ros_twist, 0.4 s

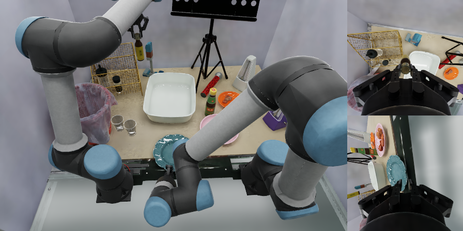R 8 74 64, 72 -14 -68, -67 13 -73, 22. L 632 212 348, 0 0 -100, 12 -99 0, 25. Camera -386 72 867, 67 -3 -75, -5 -100 -1

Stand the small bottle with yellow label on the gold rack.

right_twist: {linear: {x: 0.000, y: 0.000, z: 0.000}, angular: {x: 0.00, y: 0.00, z: 0.00}}
right_gripper: {position: 0.022}
left_twist: {linear: {x: 0.008, y: 0.116, z: 0.011}, angular: {x: -0.01, y: -0.02, z: 0.12}}
left_gripper: {position: 0.000}
